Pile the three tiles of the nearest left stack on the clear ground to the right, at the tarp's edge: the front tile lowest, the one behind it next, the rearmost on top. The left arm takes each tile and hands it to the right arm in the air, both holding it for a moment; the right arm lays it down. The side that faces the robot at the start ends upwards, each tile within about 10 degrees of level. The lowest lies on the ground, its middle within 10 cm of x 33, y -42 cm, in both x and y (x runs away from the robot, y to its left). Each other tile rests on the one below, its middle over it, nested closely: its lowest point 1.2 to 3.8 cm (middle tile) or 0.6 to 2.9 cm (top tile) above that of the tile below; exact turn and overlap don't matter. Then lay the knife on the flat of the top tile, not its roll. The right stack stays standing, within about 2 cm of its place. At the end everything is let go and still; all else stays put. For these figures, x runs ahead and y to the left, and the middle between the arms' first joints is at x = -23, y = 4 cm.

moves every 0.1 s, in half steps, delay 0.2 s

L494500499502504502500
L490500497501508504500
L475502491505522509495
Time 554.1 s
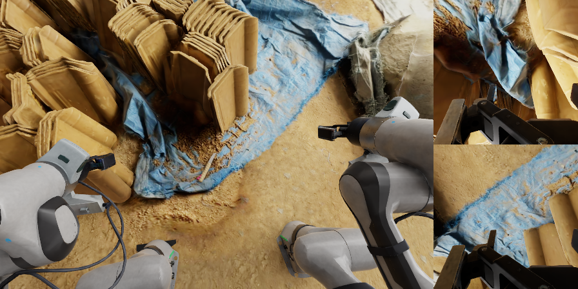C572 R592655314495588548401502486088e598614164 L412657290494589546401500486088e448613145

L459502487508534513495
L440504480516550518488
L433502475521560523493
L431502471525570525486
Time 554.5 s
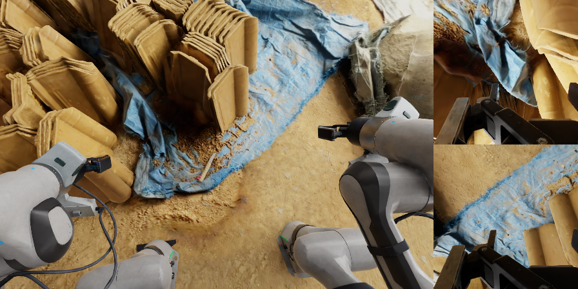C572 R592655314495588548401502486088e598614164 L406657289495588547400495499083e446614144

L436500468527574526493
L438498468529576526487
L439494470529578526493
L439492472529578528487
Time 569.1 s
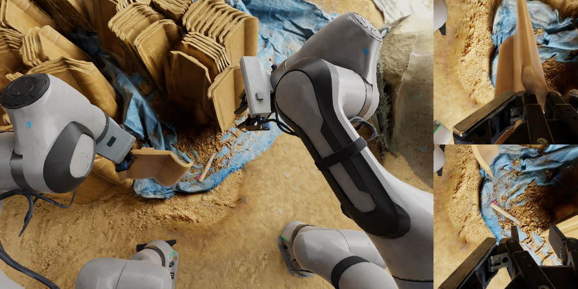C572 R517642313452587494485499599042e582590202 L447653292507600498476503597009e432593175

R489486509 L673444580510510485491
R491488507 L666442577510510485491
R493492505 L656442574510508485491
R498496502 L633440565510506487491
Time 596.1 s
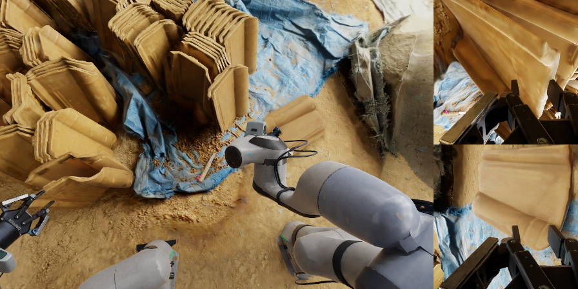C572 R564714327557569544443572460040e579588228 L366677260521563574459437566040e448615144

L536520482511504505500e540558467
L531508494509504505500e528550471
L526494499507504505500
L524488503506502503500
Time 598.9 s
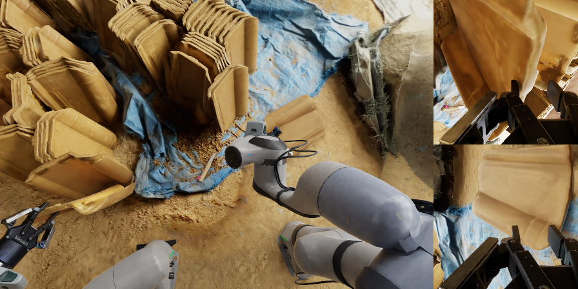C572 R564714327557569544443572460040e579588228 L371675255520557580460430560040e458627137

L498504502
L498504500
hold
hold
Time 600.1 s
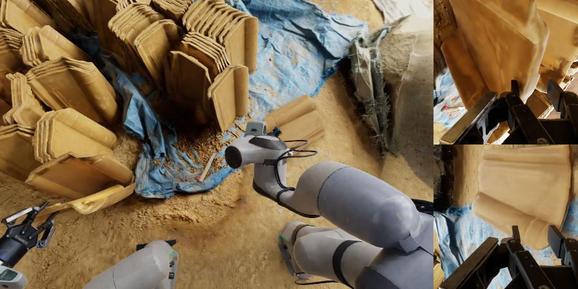C572 R564714327557569544443572460040e579588228 L371676255521557579460431560040e457625138

L490512503470498494500
L483518506453496488500
L477528507437494484500
L469534508427494485500
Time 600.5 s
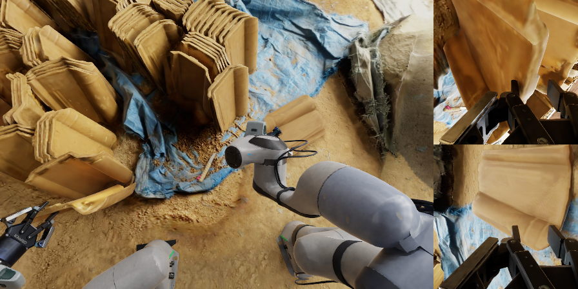C572 R564714327557569544443572460040e579588228 L370677255521562576459436564040e454621141

L467540506423494486500
L469542504421496486500
L476540501427496487500
L480536498431498489500
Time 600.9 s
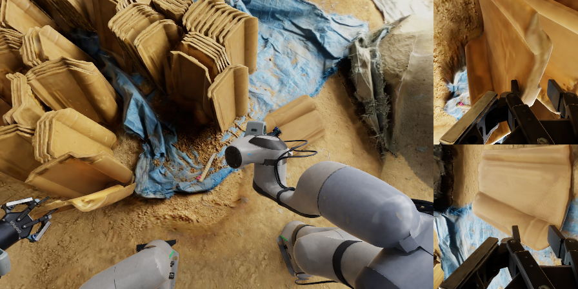C572 R564714327557569544443572460040e579588228 L368680259526580554453461580040e446607152

L483528492447498491500
L485520488458496495500
L488512482472496498500
L493506479482494500500
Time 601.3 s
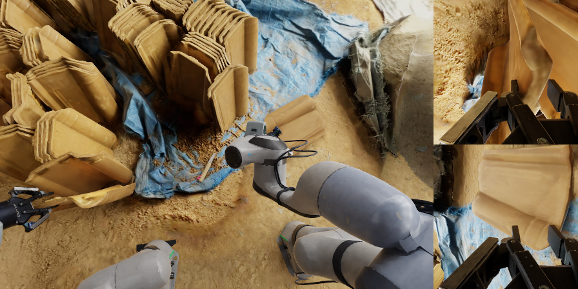C572 R564714327557569544443572460040e579588228 L366684261531589533453484587040e438597166

L495500477488494500460
L497498477490494501460
L497498477492494501462
L497498479492494503479
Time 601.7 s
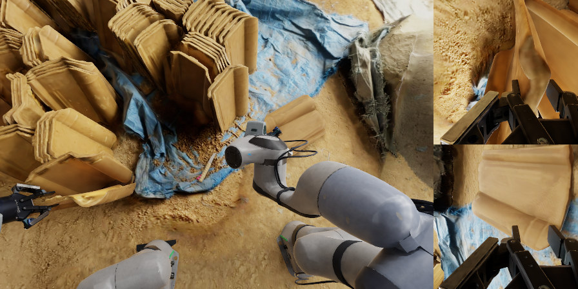C572 R564714327557569544443572460040e579588228 L366685262533590527453490588021e435594172

L494496485496494503488
L496498483496496503490
L496498483496496503490
L496498483496496503490
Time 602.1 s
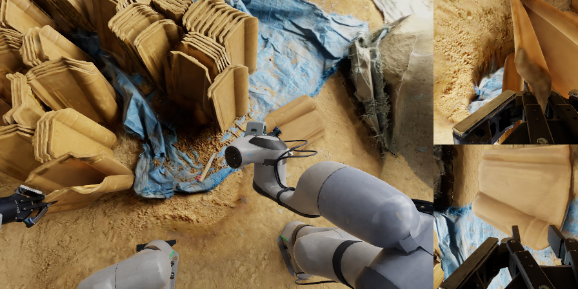C572 R564714327557569544443572460040e579588228 L366685261532591526452492587010e435594172

L496498485
L498498486
L500498488
L501498490
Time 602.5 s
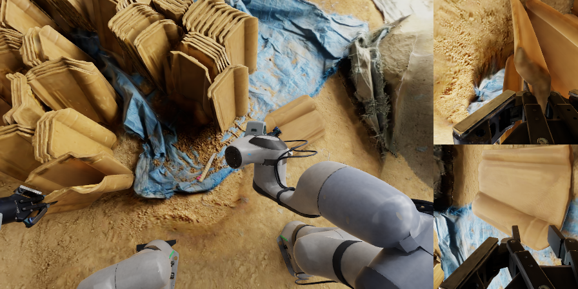C572 R564714327557569544443572460040e579588228 L365685260531592525451493587010e435594171

L503498494
L503498494
L502498496
hold
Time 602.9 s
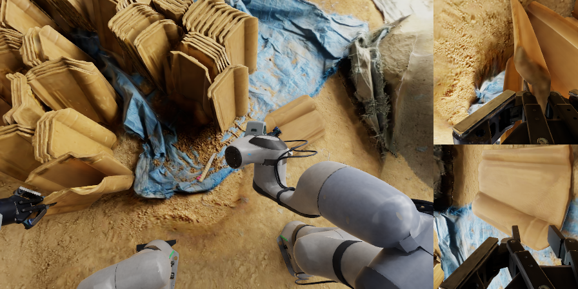C572 R564714327557569544443572460040e579588228 L365685259530592524451493587010e436594171

L502496502
L504496502
L503496504
L501498504
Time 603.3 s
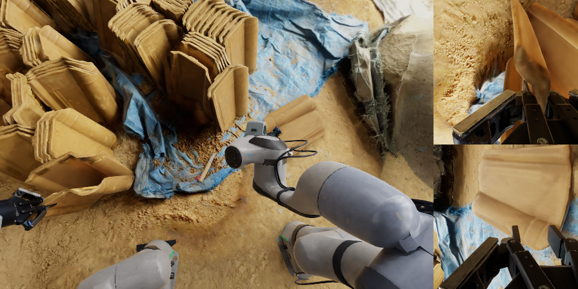C572 R564714327557569544443572460040e579588228 L365685258530592524450493587010e437594170

L501498504
L501498504
L501498504
L501498504
L501498504
R500494498500502502500 L505496507
R502486498500506504500 L509494509500502500490
R505468495499516508500 L520488517497502506490
R507450491496524514500 L529484524493502509490
R510420485496536520500 L544476536488500515490
R514394482495544526500 L553470543486498518490
R519366478494552530500 L566468551483498524490
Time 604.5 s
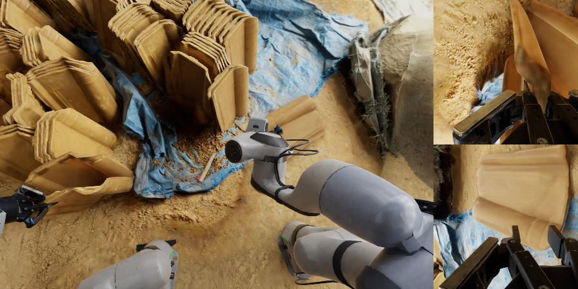C572 R565711328558573537435568467040e580588226 L367684261527594520452495588010e438594171

R519352476494556533500 L576466556482500528490
R517348474493558537500 L581468559482500530490
R516350472493560539500 L583470559482502528490
R509356473493560541500 L580464554485502524490
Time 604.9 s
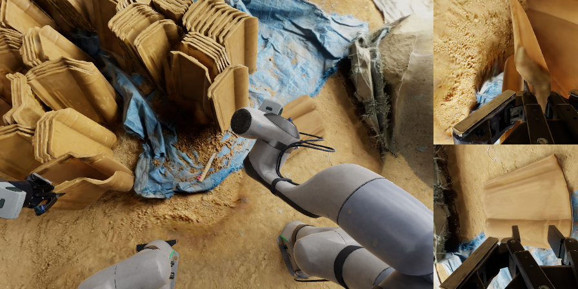C572 R568692326555582518419557489040e583588219 L376679269514598510452498588010e442594171

R505362474491560541500 L576456550488504519490
R489372476491562543500 L571438543490504513490
R474382479493564543500 L567418541493506507490
R450400480495566544500 L562390536498506504490
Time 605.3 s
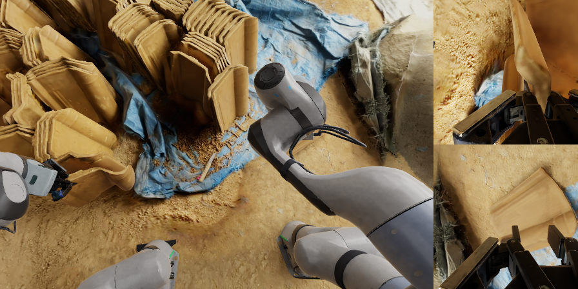C572 R571674323544590502411543513040e585588214 L386675275503600502452500588010e446594171

R430412481495566544500 L556364537504508500490
R405430482493566543500 L561354544508508497490
R389442486493566543500 L570354551513510496490
R378450489491566543500 L597374559513512492490
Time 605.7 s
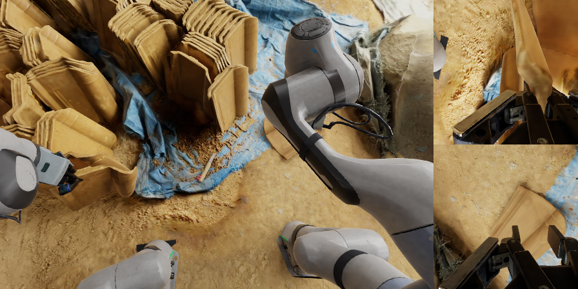C572 R565658320520597487415524546040e586588215 L395664276499600495454504588010e447594171

R374454490491566543500 L617394563513514490490
R374452488491566543500 L644422571512516487490
R376448489493566543500 L660442575510518487490e470492510
R377446487495566544500 L676458579510520485490e468490516
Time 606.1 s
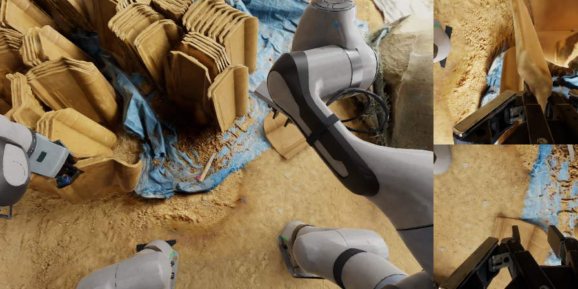C572 R548653318495598481433511573040e585587216 L407651281500600497458502591010e446595171

R378444489496566544500 L683466581510520485490
R387446488499564540500 L687470584510520483490
R395448483499560538500 L686470590510520483490
R410460479502552531500 L685472598510520483490
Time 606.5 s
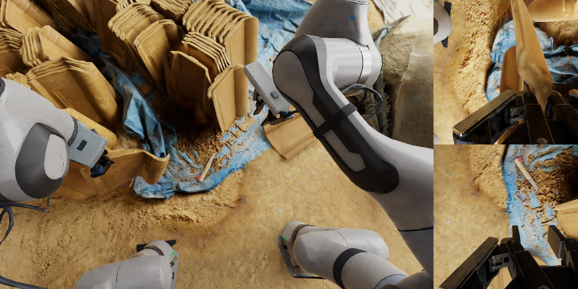C572 R530646317470594482459505591040e585588215 L432650287503600498466503594010e445594171

R424468476503544527500 L686472604510520481490
R446478479505534521500 L688472606508520481490
R460484481506526517500 L692472607509520479490
R476490485506516513500 L684470604509518479490
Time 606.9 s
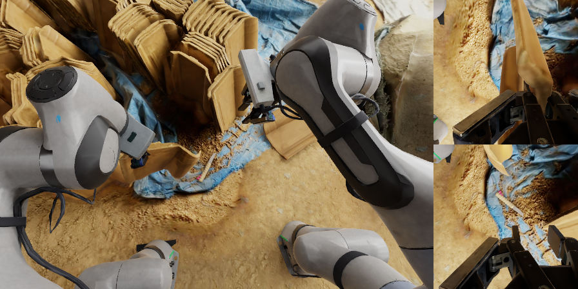C572 R519641316456589488481503598040e585588211 L457651294505600500475502597010e444592176

R483492488505510509500 L679470599507518479490
R489492491505506507500 L656468588507514479490
R489492493505506507500 L635466579505512478490
R489492493505504507500 L604466568504508480490
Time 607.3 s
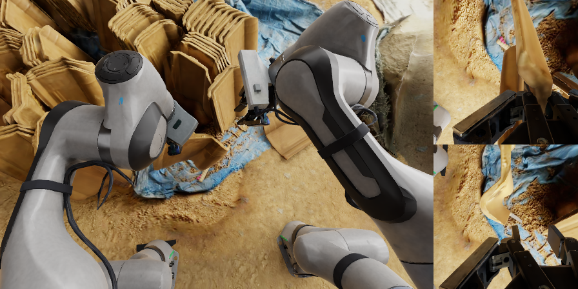C572 R517641315454588490485503599040e585589208 L479652303508600500484501599010e444589186

R489492493507504507500 L581464559504506480490
R493494493505504507500 L560464548506504483490
R497496492506502503500 L547464542506502483490
R501498494 L542464537506500483490
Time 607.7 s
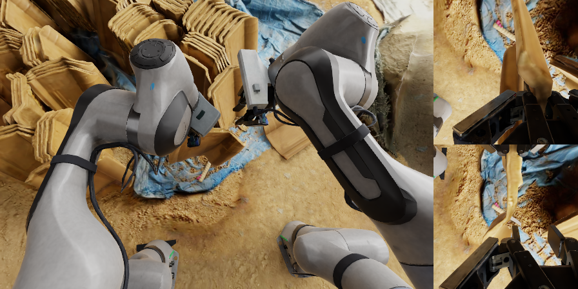C572 R515640315451587492487502599040e585589206 L488652307510600499487502599010e445588192

L540464535506500483490
L540464533506500483490
R500500504 L540466533506500483490
R499500506 L532470530506500487490
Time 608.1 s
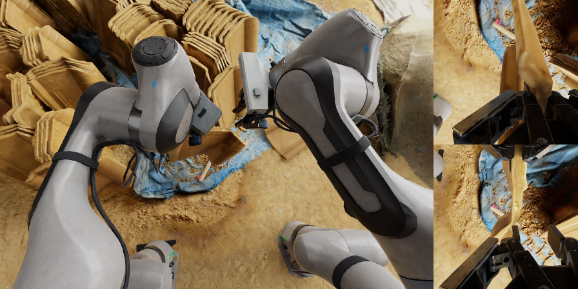C572 R516640313451587495488500599040e584590203 L489651307511599500487501599010e444588194

R500500504 L521478525503500490490
R500500504 L512490516
R498500504 L507498507
R498500504
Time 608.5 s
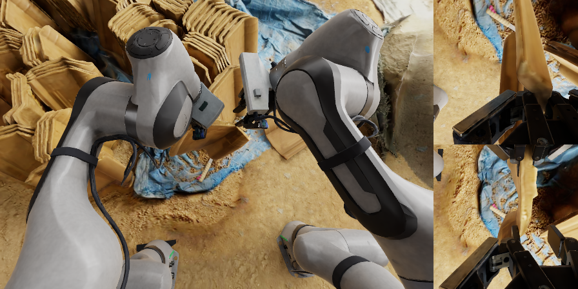C572 R516640314451587495488499599040e584590203 L493647311517599503487499599010e444588196

R498500504 L499504494
R498500504 L497502494
R498500504 L497500494
L497500494
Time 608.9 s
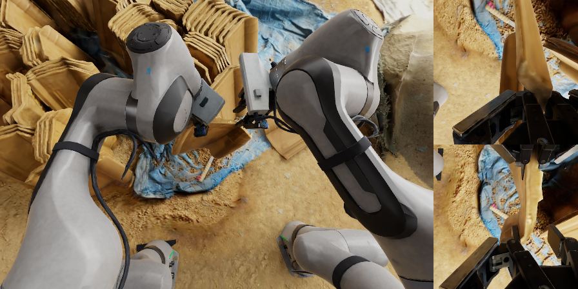C572 R516640314451587494487499599040e584590203 L494647312518598502488500599010e444588197

R498496502 L497500494
R498494502 L495500493
R500494502 L495500493
R500494502 L495500493
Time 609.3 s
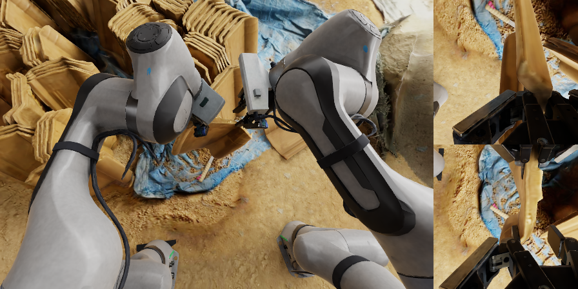C572 R516641314451587494487500599040e584590204 L494647312518598502488500599010e444588197

R500496502 L495500493
L495500493
L497500494
L497500496
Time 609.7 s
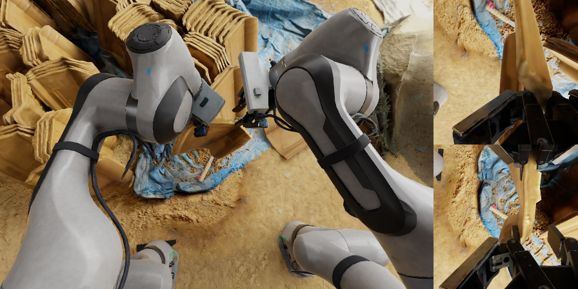C572 R516640314451587494487499599040e584590204 L494647312518598502488500599010e444588197

L496500498
hold
hold
R500500496
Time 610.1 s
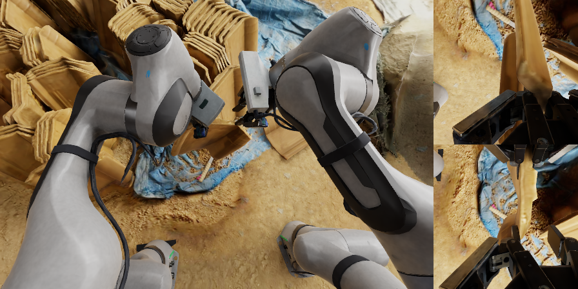C572 R516640315451587494487499599040e584589204 L493647311517598502487500599010e444588196

R500500496
R497506496
R493512495
R483530494498500500500
R475546493
R469560492496502500500
R465570494
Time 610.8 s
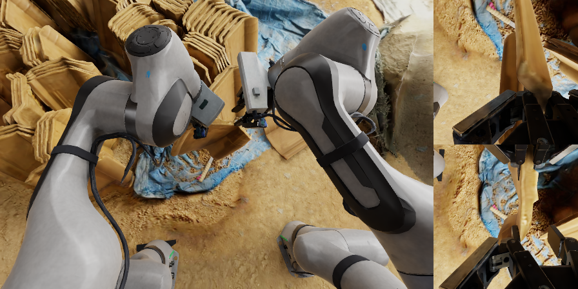C572 R514641314451587493486501599040e584589205 L493647311517598502487500599010e444588196

R467566494
R470560496
R478546497
R484534498
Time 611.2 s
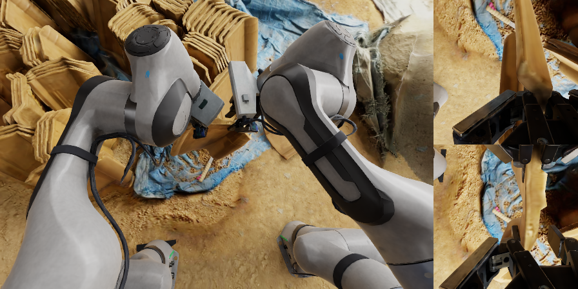C572 R510649313451587490485503599040e584589207 L493647311517598502487500599010e444588196

R490524497
R494518497
R496516500
R496516500504506500500
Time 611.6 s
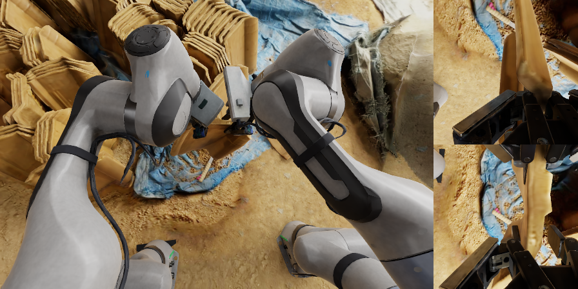C572 R508652313451587490485503599040e584589208 L493647311517598502487500599010e444588196

R496516500504504500460
R499514496502504500460
R501508494502502500460
R504502499502502500476
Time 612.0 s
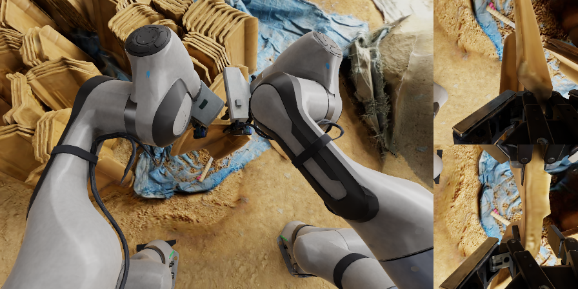C572 R507653313451587491486502599032e584589207 L493647311517598502487500599010e444588196

R506496503504502499490 L505502495
R508494501502502498491 L507502495
R508494501502502498491 L505502495
R506494501502502498491 L505502495
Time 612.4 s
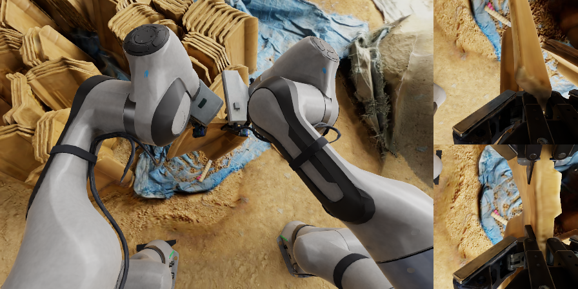C572 R507655313450586492487502599009e584589207 L493647312517598503486499599010e444588196

R504494502 L502502496
R504496502 L500502496
R502496502 L499504496
L499504496
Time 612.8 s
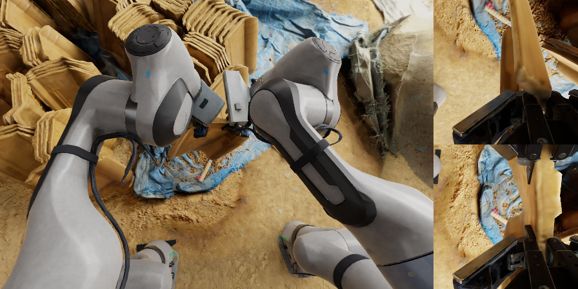C572 R507654312451587492487502599009e584589206 L493647312517598503487499599010e444588196

R502494502 L499504496
R504492502 L499504496
R506482503 L499504496
R508476503 L499504496
R510468503 L499506496
R512460503 L499506496
R509458505 L499508496
R509456507 L496510498
R507458507 L496510500
